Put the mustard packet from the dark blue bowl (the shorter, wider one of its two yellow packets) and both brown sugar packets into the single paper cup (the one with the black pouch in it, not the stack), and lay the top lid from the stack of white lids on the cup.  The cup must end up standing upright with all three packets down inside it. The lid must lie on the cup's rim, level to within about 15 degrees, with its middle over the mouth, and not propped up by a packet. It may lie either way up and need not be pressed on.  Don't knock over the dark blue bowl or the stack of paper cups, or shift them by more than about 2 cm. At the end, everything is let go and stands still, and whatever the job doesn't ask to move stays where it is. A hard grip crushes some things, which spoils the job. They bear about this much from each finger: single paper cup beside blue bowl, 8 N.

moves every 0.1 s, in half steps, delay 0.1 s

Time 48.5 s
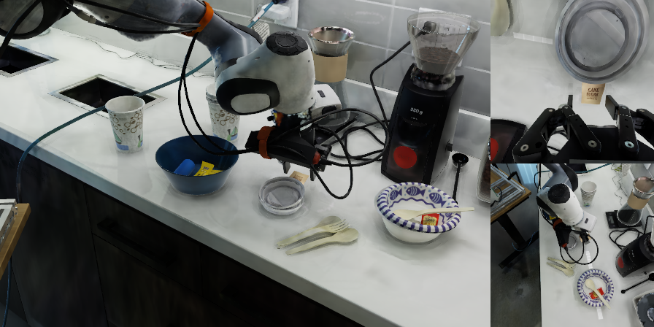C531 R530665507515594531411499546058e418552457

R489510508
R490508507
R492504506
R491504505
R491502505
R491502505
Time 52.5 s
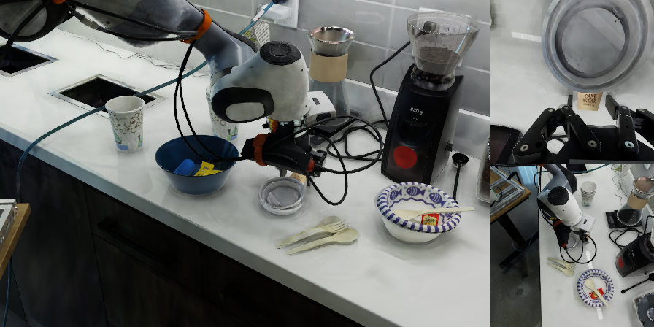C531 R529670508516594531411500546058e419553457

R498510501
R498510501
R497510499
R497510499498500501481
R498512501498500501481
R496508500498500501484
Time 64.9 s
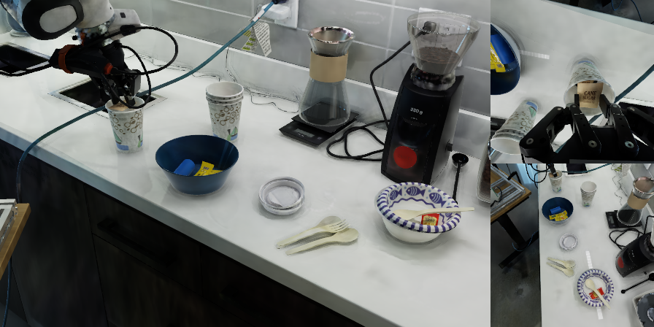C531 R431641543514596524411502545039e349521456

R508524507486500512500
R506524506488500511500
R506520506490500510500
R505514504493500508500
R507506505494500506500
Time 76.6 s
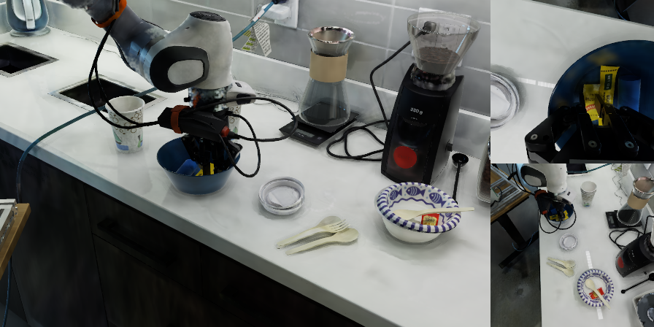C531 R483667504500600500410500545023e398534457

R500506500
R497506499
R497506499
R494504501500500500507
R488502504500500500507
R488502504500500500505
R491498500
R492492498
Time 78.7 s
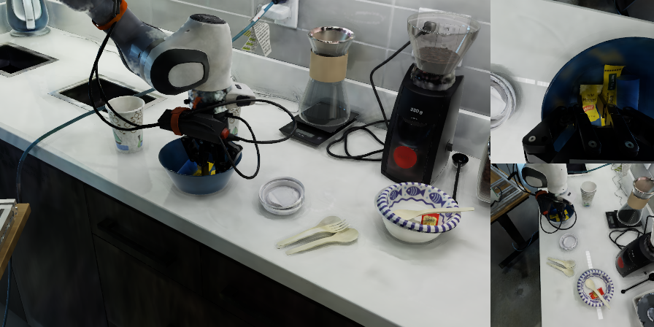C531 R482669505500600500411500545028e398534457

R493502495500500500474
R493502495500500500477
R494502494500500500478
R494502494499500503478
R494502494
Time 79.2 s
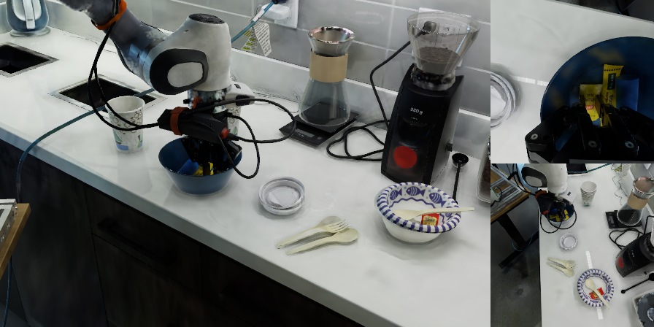C531 R482668505501600500410500544022e398534457

R494502494
R494502494
R494502494
R494502494
R494502494
R494502494
R494502494
R494502494
R494502494
R494502494
R494502494
R491484496
R485464497
R483436498497500504490
R478406498494502506490
R476370502489502508490
R476346506485504510490
R462342527483506511490
R447350544482506514490
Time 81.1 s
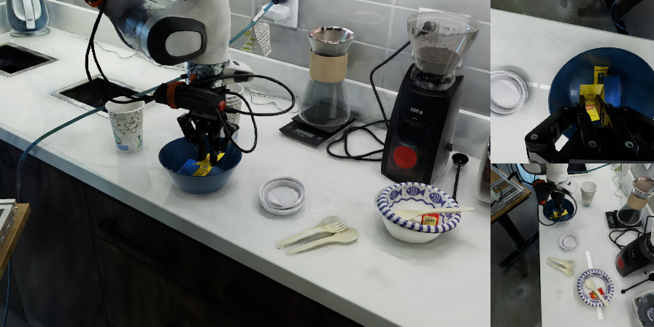C531 R480654504498600493411501545023e391530457

R430390560484506513490
R422426567489506513490
R421452565490506512490
R422466562490506512490
R422468562490506512490
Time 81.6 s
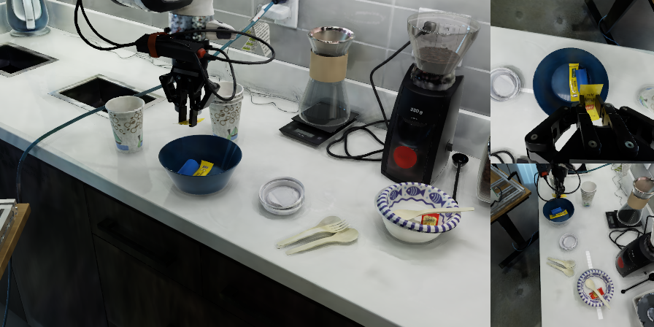C531 R468639515493598484412502548023e383527460

R425466563490504512490
R424466566490504512490
R425466567490504512490
R425468567490506512490
R426470569489506513490
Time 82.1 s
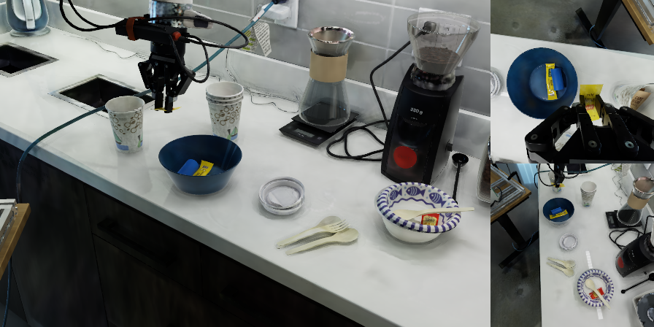C531 R454636526489597477413502549023e381527463

R428472568489506513490
R435474564490504512490
R450476554492504511490
R460478544495504512490
R467478536495504512490
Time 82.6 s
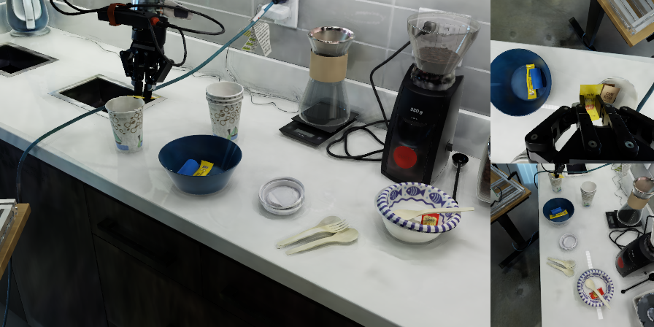C531 R442634536486595471414503551023e382528467

R470478532497504511490
R471478531496504509490
R472478528498502508490
R473476526498502508490
R476476522498502508490
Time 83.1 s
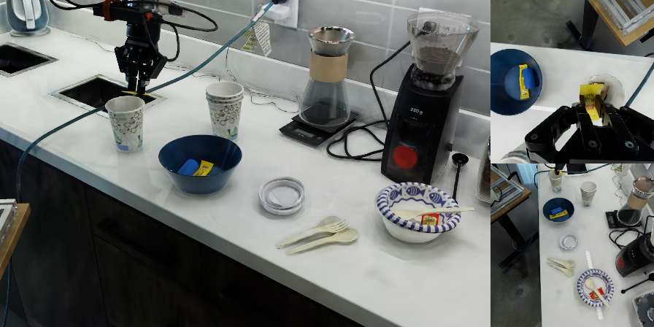C531 R438634540485594469414503552023e383529469

R476476522496502509490
R477478521497502511490
R481480519498502510490
R486480516500502509490
R489480513499502507490
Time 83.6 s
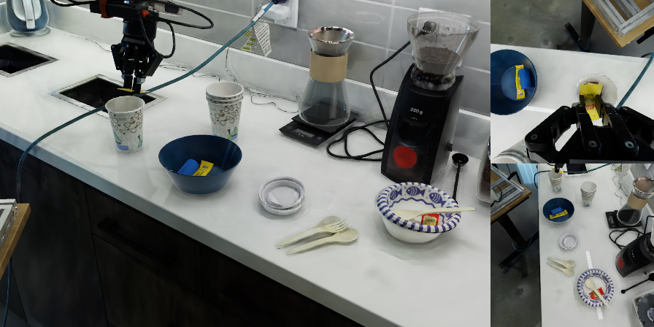C531 R436633542484593468414503552023e383530470

R490478510499502507490
R490478510499502507490
R489478508499502507490
R490482510499502507490
R495490507
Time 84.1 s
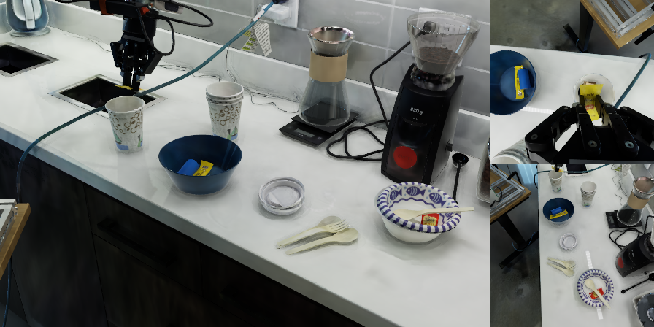C531 R435632543482593468415502552023e384530471

R497496504
hold
hold
hold
hold
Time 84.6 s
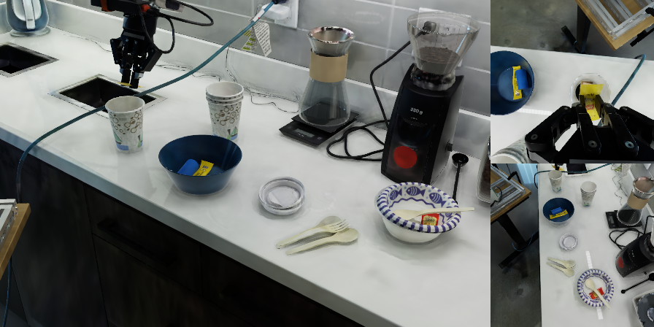C531 R434631544480592468415500553023e385530471

hold
hold
R489516492
R478534484
R478534484
R482546487
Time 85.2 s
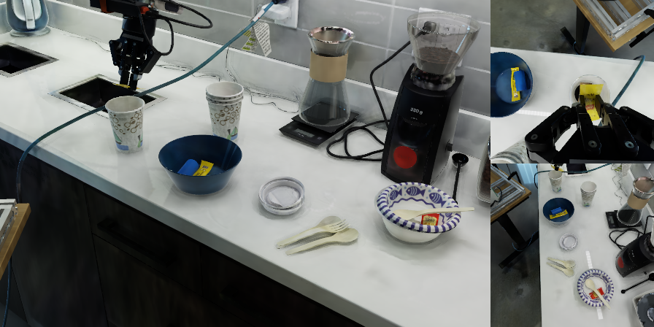C531 R433632543479592467415499553023e385531471

R488548490504500495490
R491550491504500495490
R494544492504498495490
R497538495504498495490
R501534497504498495490
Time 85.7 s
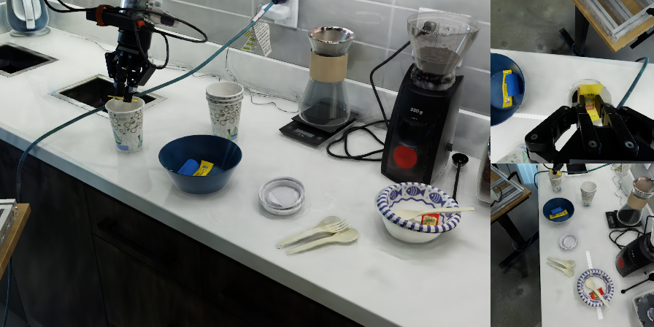C531 R430639542478592466415499553023e385531471

R504532498504500495490
R505534497503500494490
R505534497503500494490
R505534497503498494490
R507528496503498494490
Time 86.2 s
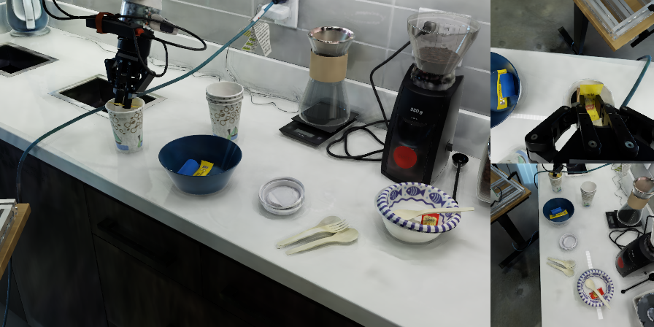C531 R430642542478592467415498553023e386531471

R508522498502498495490
R510518497502498495490
R510514497503498494490
R510512497502498492490
R510512497502498492490
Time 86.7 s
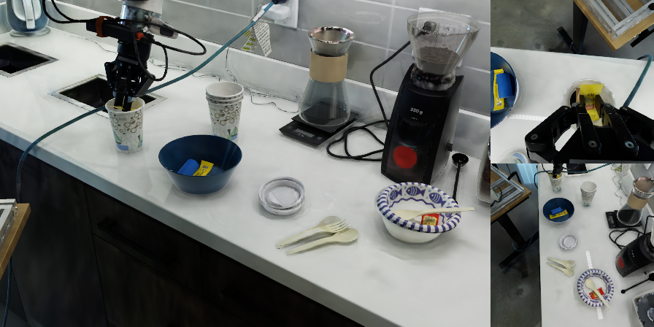C531 R429644542477592467416498553023e387531472

R508510494501498493490
R505506493
R503502494
R502498495
R501494497
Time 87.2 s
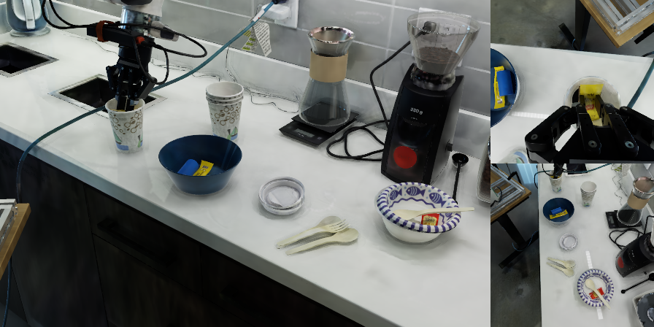C531 R431646542480593468415499553023e387531471

R499494498
R498496501
hold
hold
hold
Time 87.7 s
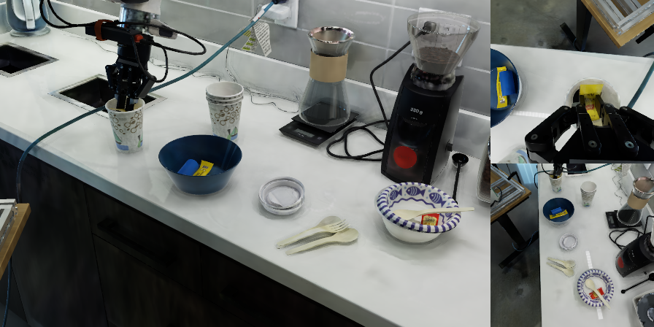C531 R431645541481593468415501553023e386531471

hold
hold
R500500500501500502514
R500500500501500502506
R500500500501500502506
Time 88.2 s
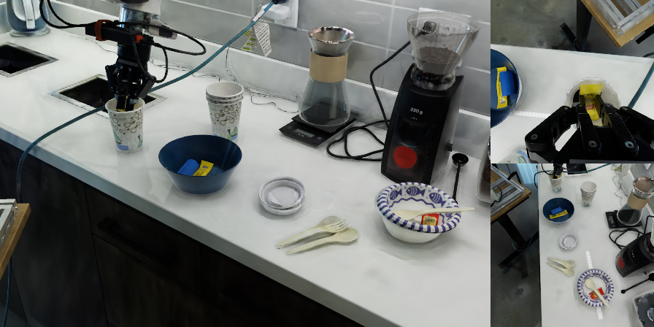C531 R431646541481593468415501553023e386531471

hold
R500476504
R503452505
R518426500500506500500
R530406493500512500500
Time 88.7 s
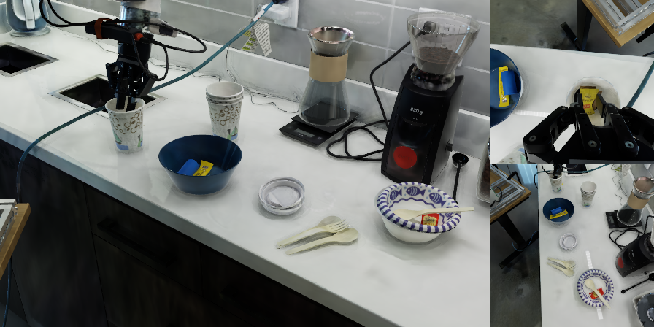C531 R432644541482593468415501553028e385530471

R550420478504526498500
R564442463505540497500
R572468452505548497500
R576486451505550497500
R557494467506540499500
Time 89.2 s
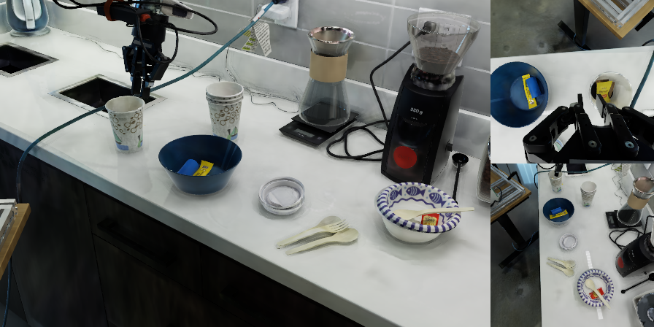C531 R443633535482595474427504568028e382528467

R557498474507540496500
R562496476508544494500
R546496484507534496500
R552496479509538495500
R562498476510542493500
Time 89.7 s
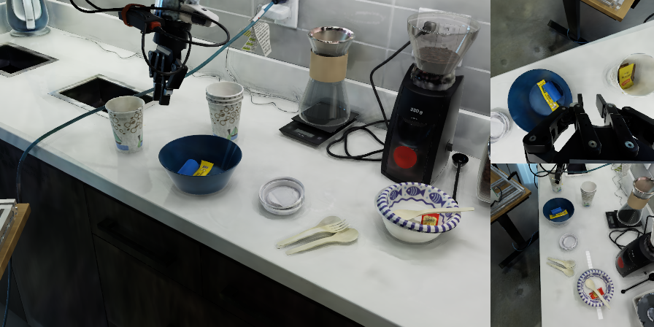C531 R455633528480596481446505584028e384528464

R548498483508534494500
R553500476508538494500
R560504472508542494500
R548504479507534496500
R557508474507536496500
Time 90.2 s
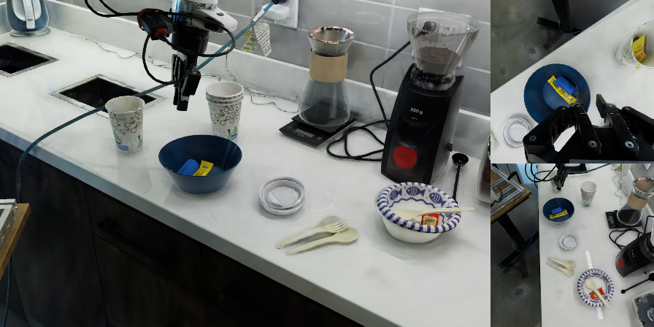C531 R466633522483598489467505594028e386528462

R563512473509540495500
R554512482507534496500
R561518479507536496500
R569522477509540495500
R561520483508536498500
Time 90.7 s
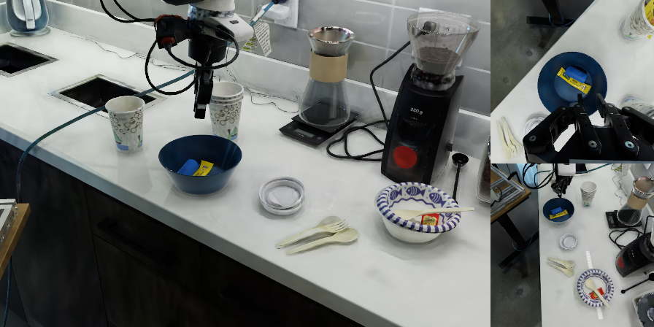C531 R477634515487599495489503599028e388529460

R570522478510538497500
R576522477509540495500
R570520483507536496500
R576524480507538496500
R580526480509540495500
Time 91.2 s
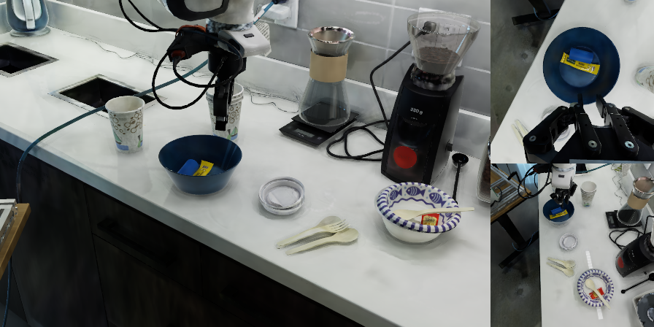C531 R489637508492600501512500599028e391530458

R569524486510534497500
R574526481510538497500
R579526478509542495500
R567524485510534497500
R572526482510536497500
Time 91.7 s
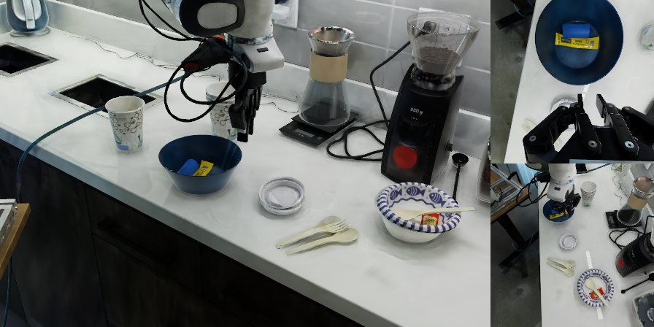C531 R501640501499600506535495594028e396533457

R579528478509540495500
R568524484507534496500
R569526481509536495500
R568526484510534497500
R568526482510534497500
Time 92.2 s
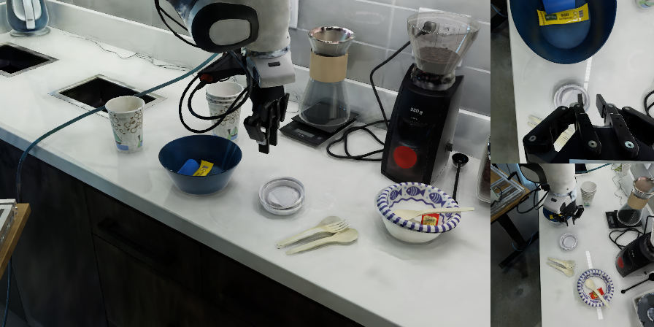C531 R513643495506599508554490584028e401536457

R552522491506524499500
R546522493506522499500
R542520498506520499500
R539520497507518501500
R537520496505516502500
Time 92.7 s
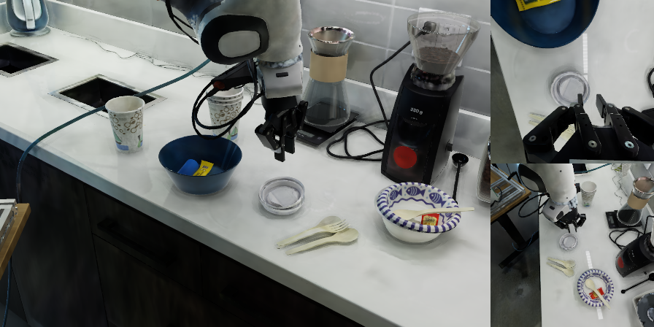C531 R520645492511599509565486575028e404538456

R533518498505514502500
R531518499505514502500
R530518500505512502500
R530518500504512500500
R526518502504510500500
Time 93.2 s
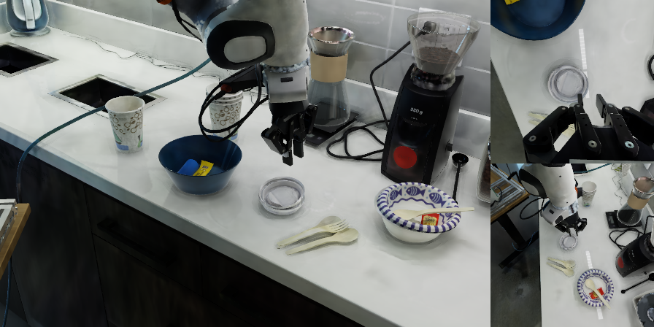C531 R524646489513599510571484569028e406540456

R521518505505508502500
R515516508504506503500
R514514509504504503500
R511514508
R511514508
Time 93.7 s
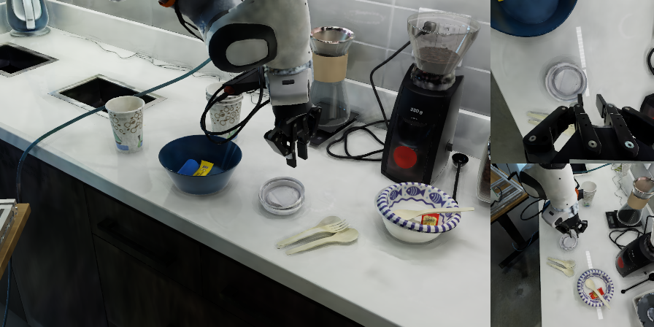C531 R526646489514599510573483567028e407541456

R508512507
R507510505
R504504503
hold
R496496502
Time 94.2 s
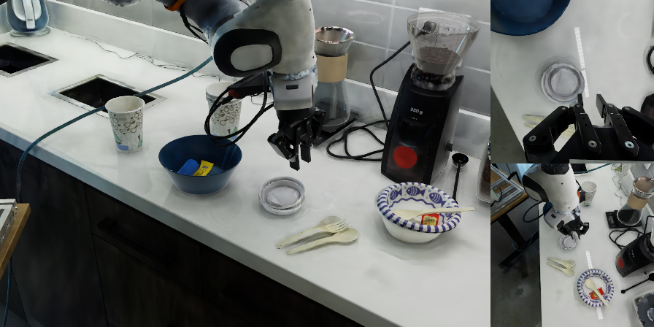C531 R528649490514598511573482566028e409542457

R494496501
R493498499
R493498499
R493498499
R493498499
R495498498
R495496498
R496496497
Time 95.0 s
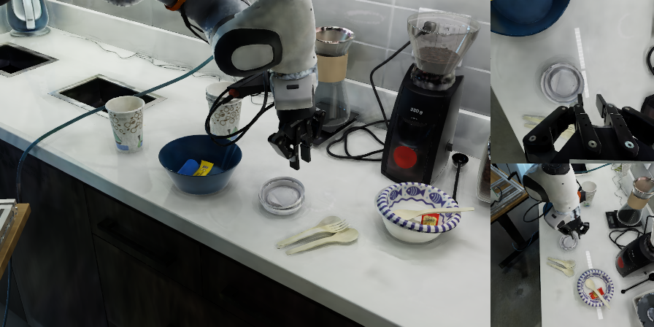C531 R527648490513599511573483566028e409543457

R497496499
R497496499
hold
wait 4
R496522505500500500494
R492538511500500500494
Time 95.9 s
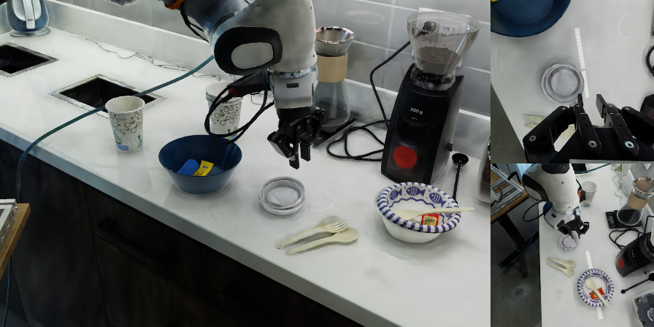C531 R527648490513599511573483566028e409542456

R493540513
R499546512
R508544511
R513544511
R515540510
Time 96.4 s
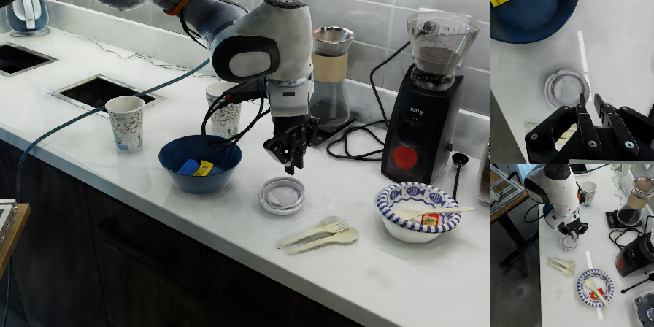C531 R525652491510599511574485566022e410543457

R515536510
R516534509
R516532509
R516532509
R516530509
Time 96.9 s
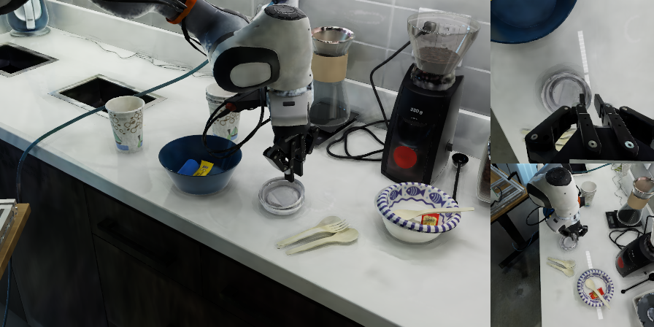C531 R525658492510599511574485566022e412545457

R516524509
R515518508
R515514508
R515512508499500494500
R515512508
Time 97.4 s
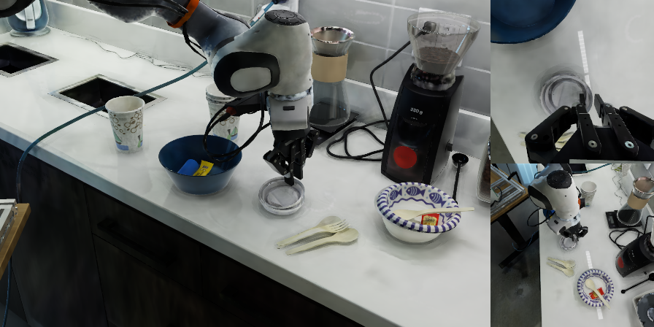C531 R525659492511599511574485566022e413546457

R512512505
R509508500
R507504496
R504500495
R503498496
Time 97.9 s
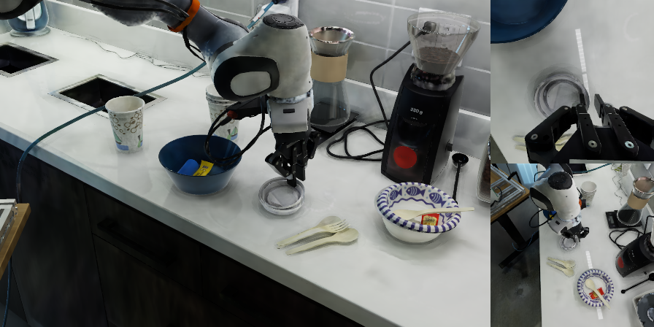C531 R526661493513599511573483566022e413547458

R502498499
hold
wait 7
R499500498500500500478
R499500498501500502478
R499500498501500502482
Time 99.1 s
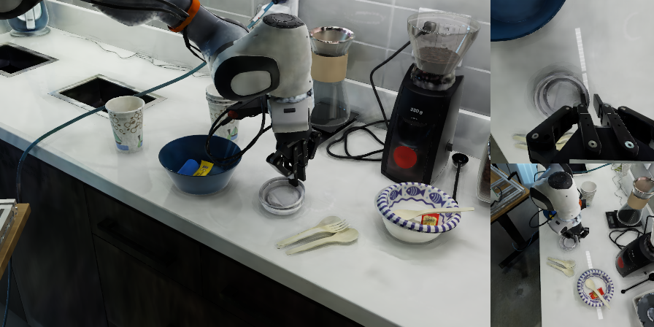C531 R527661493513599511573483566019e413547458

R499500498501500502492
hold
hold
hold
hold
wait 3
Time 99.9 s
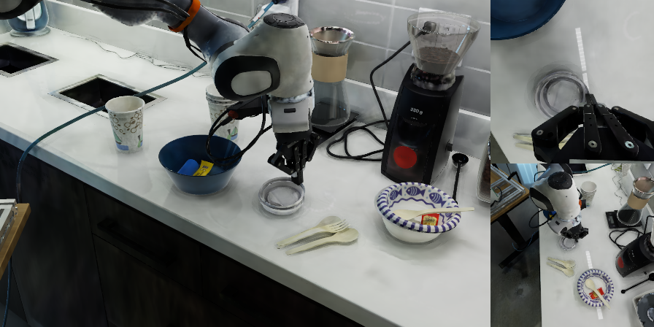C531 R527661492513599511574483566003e413547458

hold
R500500504
R500500504
R500500504
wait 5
R497476499
R497452499
R486414503
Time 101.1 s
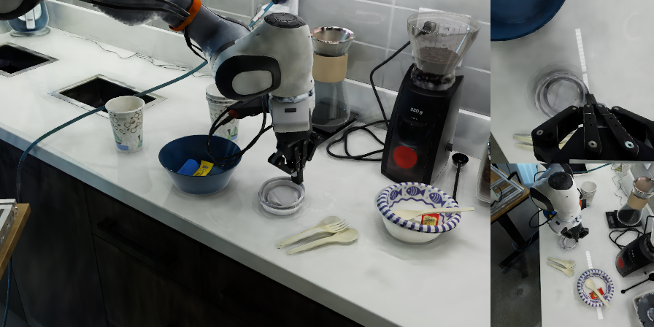C531 R527660493512599511574483565003e413546458

R472384506
R447388519
R427404530498500501498
R412428535496502502498
R401450539495504503498
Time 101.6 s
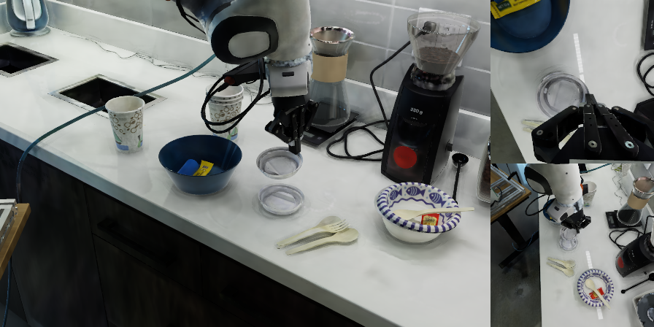C531 R525645496512598513573482567003e408541458

R394462539495504503498
R393466537494504501498
R415474518494504501498
R415474516493504499498
R414474517491504500498
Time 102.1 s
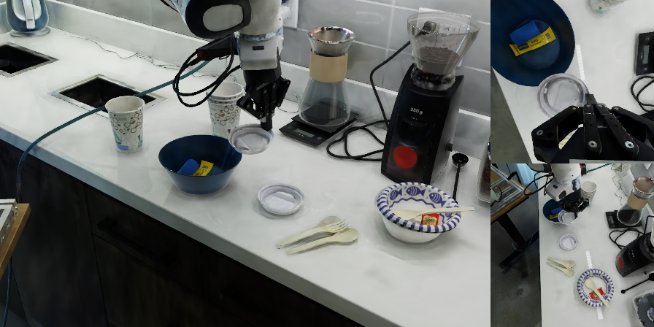C531 R510637507510599512573485567003e397534459

R406470523491504500498
R422474515493504499498
R418474517492504498498
R415476516492504498498
R406476523492504498498
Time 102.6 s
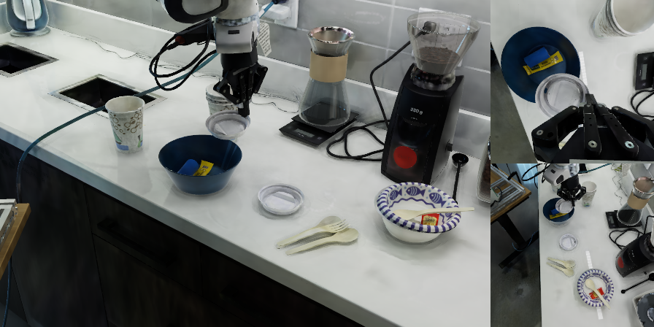C531 R498633515508599511573487567003e389530460

R422480515492504498498
R420482516492504498498
R418484517492504498498
R410484523493504499498
R425488513492504498498
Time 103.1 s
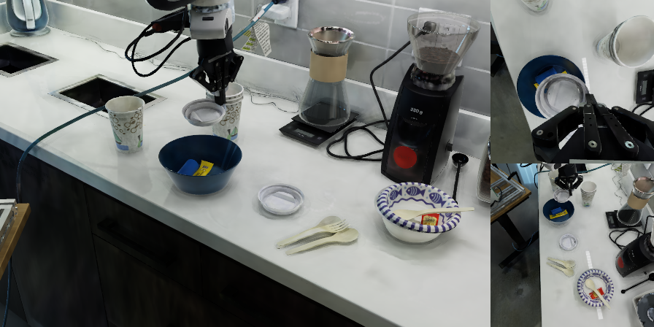C531 R485630523506599510573489567003e382527460

R423488514492504498498
R420490516492504498498
R412492522494504497498
R430494513494504497498
R425494513494504497498
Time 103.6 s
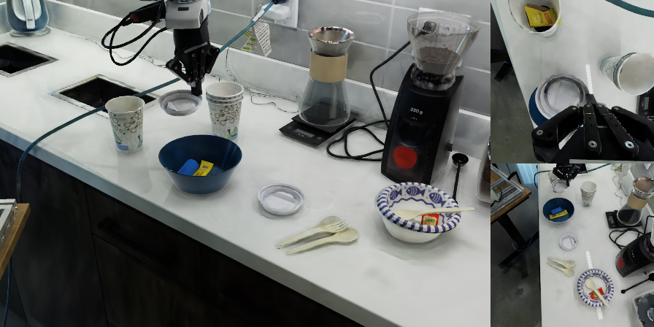C531 R472629531504600508573491568003e376525460

R423496514494504497498
R423496516494504497498
R430496513494504497498
R438496508494504497498
R448496501494504494498
